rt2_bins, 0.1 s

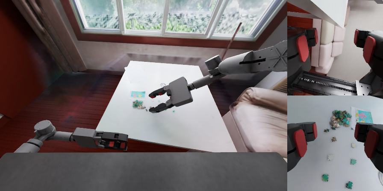R 599 -66 62, 10 74 -66, 99 -2 13, 106. L 328 116 4, -5 -99 -16, 3 -16 99, 106. Base. Camera 139 -1 665, 67 0 -75, 0 -100 0

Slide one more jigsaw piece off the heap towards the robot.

0 128 128 127 128 128 128 0 128 128 128 128 128 128 0 128 128 128
